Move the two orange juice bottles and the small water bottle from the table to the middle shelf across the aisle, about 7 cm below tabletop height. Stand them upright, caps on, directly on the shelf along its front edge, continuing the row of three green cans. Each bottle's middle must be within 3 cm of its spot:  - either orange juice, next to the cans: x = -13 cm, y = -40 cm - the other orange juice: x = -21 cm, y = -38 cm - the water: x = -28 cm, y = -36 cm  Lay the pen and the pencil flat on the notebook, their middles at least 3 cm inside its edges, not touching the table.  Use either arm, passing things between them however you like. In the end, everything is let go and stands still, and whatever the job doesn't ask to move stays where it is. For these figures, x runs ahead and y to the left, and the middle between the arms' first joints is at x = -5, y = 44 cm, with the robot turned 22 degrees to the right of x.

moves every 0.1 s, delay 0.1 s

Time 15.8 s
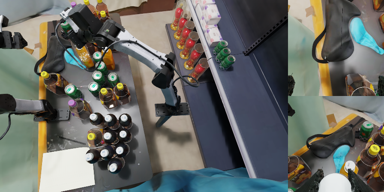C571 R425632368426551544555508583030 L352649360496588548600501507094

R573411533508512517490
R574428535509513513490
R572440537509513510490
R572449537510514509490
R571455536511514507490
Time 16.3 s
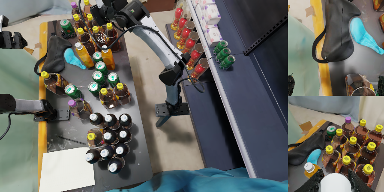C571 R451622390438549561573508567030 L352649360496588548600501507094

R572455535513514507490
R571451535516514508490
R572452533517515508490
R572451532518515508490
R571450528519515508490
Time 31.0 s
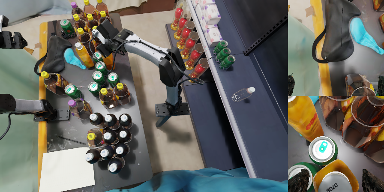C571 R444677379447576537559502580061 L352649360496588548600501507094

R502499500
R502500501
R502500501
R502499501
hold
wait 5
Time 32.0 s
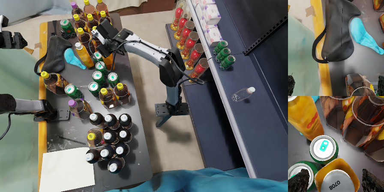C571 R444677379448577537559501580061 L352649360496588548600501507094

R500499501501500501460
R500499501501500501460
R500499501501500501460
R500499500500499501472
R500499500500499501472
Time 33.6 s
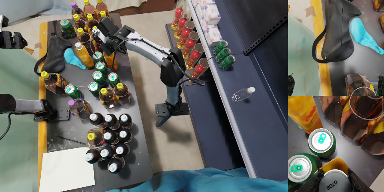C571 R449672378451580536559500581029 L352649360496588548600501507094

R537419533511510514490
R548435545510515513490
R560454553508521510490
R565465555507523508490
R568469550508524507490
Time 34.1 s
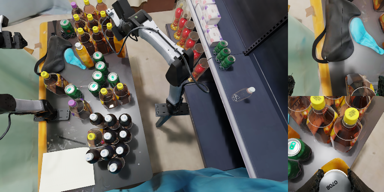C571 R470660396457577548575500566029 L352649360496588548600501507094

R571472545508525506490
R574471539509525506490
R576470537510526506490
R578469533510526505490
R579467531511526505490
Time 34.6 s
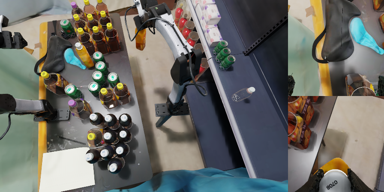C571 R500661412475578558591499541029 L352649360496588548600501507094

R580467526512526505490
R581468521512526504490
R583468516513526503490
R583467514514526503490
R584467510515526502490
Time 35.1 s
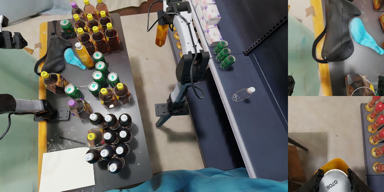C571 R534661419494578562599499510029 L352649360496588548600501507094

R585466508516526501490
R585465504516526500490
R585464501517526499490
R585465496517527498490
R585467491516527497490
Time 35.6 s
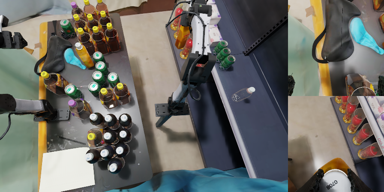C571 R568662417514578560598499478029 L352649360496588548600501507094

R584469485516527497490
R584470481515527496490
R583472476515527495490
R582472474514527493490
R581477471513526493490
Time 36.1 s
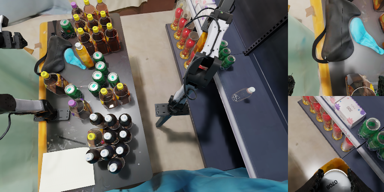C571 R600665405533579552585499448029 L352649360496588548600501507094

R580481469512526492490
R580486468511526492490
R580492466510526492490
R580493464510526492490
R581497462509526491490
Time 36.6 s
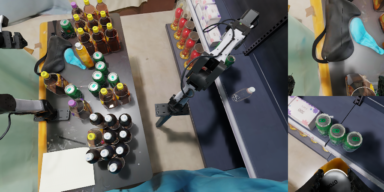C571 R628668387548578540565499424029 L352649360496588548600501507094

R581500460509525490490
R580500458508525489490
R579498457509524488490
R578496457509523487490
R571496463509520485490
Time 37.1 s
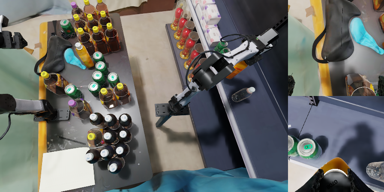C571 R654677366558578525540499409029 L352649360496588548600501507094

R564497469508517484490
R548504483508511485490
R535510493507507486490
R524511501507503488490
R520507505506502490490
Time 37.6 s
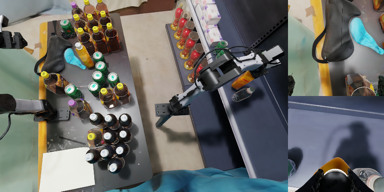C571 R664689355562577518529499404029 L352649360496588548600501507094

R520498507506501489490
R520491507507501489490
R516494505505501492490
R511501503504501496490
R507501504503501498490
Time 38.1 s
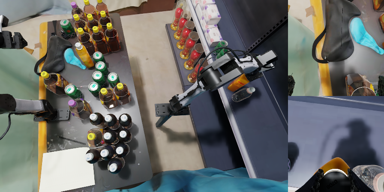C571 R663695355561578517529498404029 L352649360496588548600501507094

R502501504502501500490
R503500503
R503500503
R504500502
R503500503
R503500503
R503500503
R504500502
R504500502
R504500502
R503500503
R503500503
R504500502
R504500502
R500489500502501500534
R495478499502501500534
R489468498501501500528
R481462497
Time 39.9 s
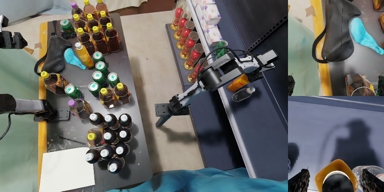C571 R664692355561577517529498404061 L352649360496588548600501507094

R477456506501499500500
R474455517502496500500
R469465543502489499500
R463476561502483499500
R457487572502479500500
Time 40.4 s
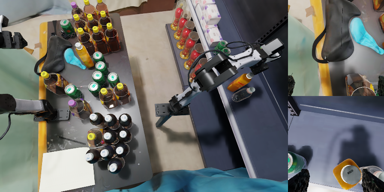C571 R656677366562574526539500408061 L352649360496588548600501507094

R455492576502478499500
R453494575502478499500
R452498577503477499500
R449498574503477499500
R448499571503478498500
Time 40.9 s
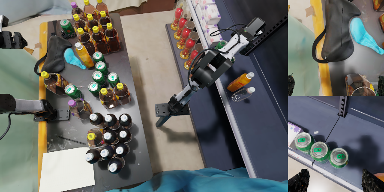C571 R636673396553572545564501423061 L352649360496588548600501507094

R443499567503478498500
R440496564503478498500
R436494560504478498500
R433494558504478498500
R429496553504479498500
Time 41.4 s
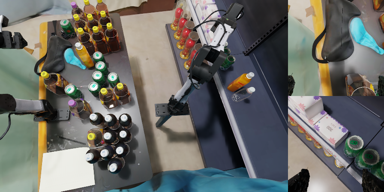C571 R610671419539569561583502445061 L352649360496588548600501507094

R427496550504479498500
R424497545504479498500
R423496541504479498500
R421496536504479499500
R419495533504479499500
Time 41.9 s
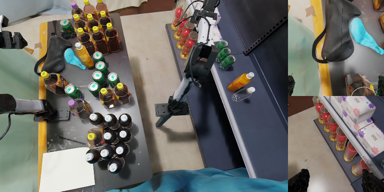C571 R578669435522566572595502470061 L352649360496588548600501507094

R417495528504479499500
R415496525504479499500
R414497519504479500500
R413497515504479500500
R413497510504479500500
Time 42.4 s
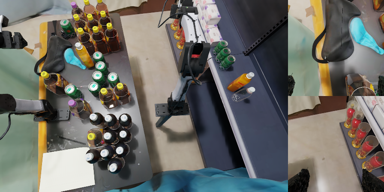C571 R544667442501563578600502497061 L352649360496588548600501507094

R412496507505479500500
R411495501505480501500
R411496497504480501500
R412495492504480501500
R413495489504480501500
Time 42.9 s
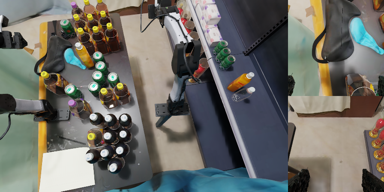C571 R509664439480560578597502523061 L352649360496588548600501507094

R414497483504480501500
R414497480504480501500
R415498475504480502500
R416497471504480502500
R419497466504480502500
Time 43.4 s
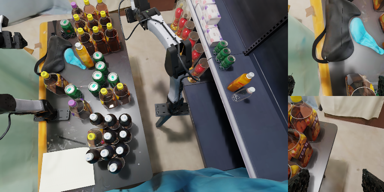C571 R475662428460557572588502548061 L352649360496588548600501507094

R420496463504480502500
R422496459504480503500
R423496456504480503500
R426497451504480503500
R428496448504480503500
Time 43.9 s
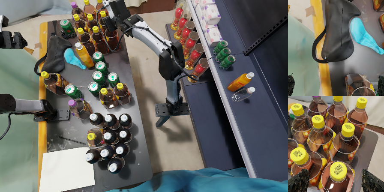C571 R446660409442554561573502568061 L352649360496588548600501507094

R432497445504481503500
R435496444504481503500
R442498447503483503500
R449499451503485503500
R457504460502488503500
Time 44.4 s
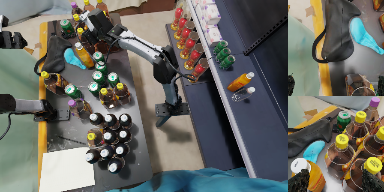C571 R423658386428551547555501583061 L352649360496588548600501507094

R462507467502490503500
R472520484501493502500
R479532497500497501500
R487533503500498499500
R491535502499499497500
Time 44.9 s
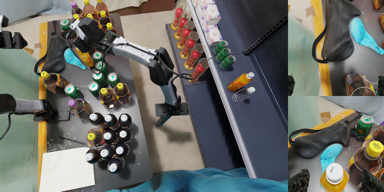C571 R414662378424549542549501587061 L352649360496588548600501507094

R495523502
R498510503500500500500
R498508503
R498508502
R497509501
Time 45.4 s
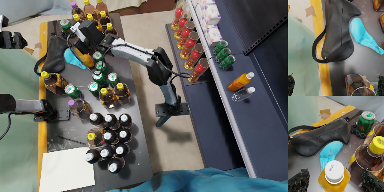C571 R414664379424550542549501587061 L352649360496588548600501507094

R497509501
R498509501
R498509501
R498509501
R498509501
R498509501
R498509501
R498508501
R498506501
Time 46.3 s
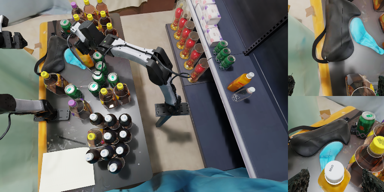C571 R414665379424549542549501587061 L352649360496588548600501507094

R498506500
R499507500
R499507500
R499507501
R499506500
R499506500
R499506500
R499506500
R499506500
R492511503
R486516507500501500500
R482518509501501501500
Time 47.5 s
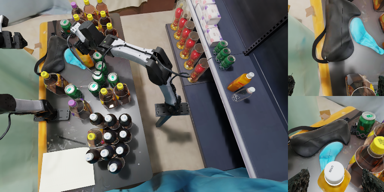C571 R413669380424550542549501587061 L352649360496588548600501507094

R480509510502501503500
R482497508503501505500
R484489507503501506500
R488486504503501505500
R489489503502501504500
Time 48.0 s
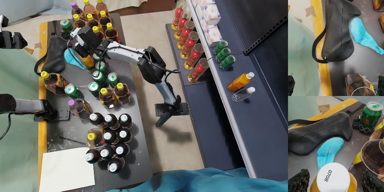C571 R408677382425551542549501587061 L352649360496588548600501507094

R490492503502501503500
R491492502502501503500
R493492501501501502500
R494490501501501502500
R496490499
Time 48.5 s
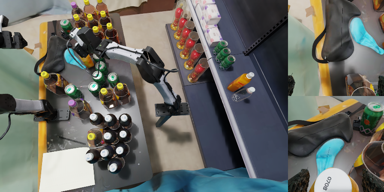C571 R407678383425551542549501587061 L352649360496588548600501507094

R499493498500500501500
R500494497
R500494497
R500494497
R500494497
R500494497
R500494497
R500495497
R500495497
R501495498
R501495499
R501495499
R501495499
R501495499
R501495499
R501495499500500500460
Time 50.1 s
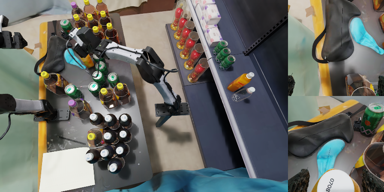C571 R407678382424551542549501587061 L352649360496588548600501507094

R501495499500500500460
R501495499500500500460
R501495499500500500472
R501495499500500501472
R501495499500500500472
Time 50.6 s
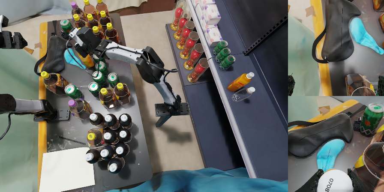C571 R407678382425551542549501587029 L352649360496588548600501507094

R501495499
R501495499
R501495499
R501495499
R501495499
R501495499
R501496499
R501495499
R500495499
R500496499
R500496499
R500496500
R500496500
R498472497502500505490
R496448495504501508490
R498423490505502511490
R499397486506503516490
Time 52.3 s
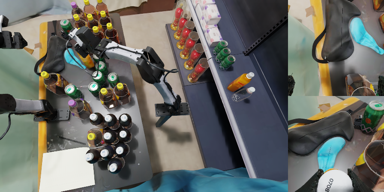C571 R407678380427555540549501587029 L352649360496588548600501507094

R492385480506501520490
R487377475505499523490
R485383472502496525490
R486398470498493524490
R513400488499497521490
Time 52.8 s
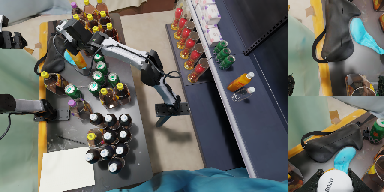C571 R402653369421549536545507589029 L352649360496588548600501507094

R538395506502501518490
R559401525505506515490
R572401539509509513490
R578416550510512511490
R575435552510513508490
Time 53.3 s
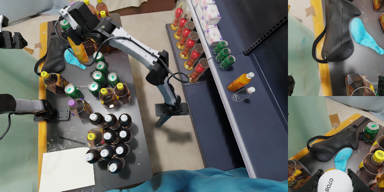C571 R421636376424550541552511585029 L352649360496588548600501507094

R571451548510512507490
R567463544509512506490
R567470543509513505490
R567468543510513506490
R568463542512514508490
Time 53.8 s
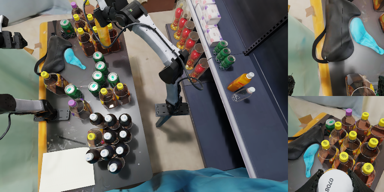C571 R452632395437554556570508571029 L352649360496588548600501507094

R570459542515514509490
R571459539516514509490
R570459539518515509490
R570461538519515509490
R570463536520515508490
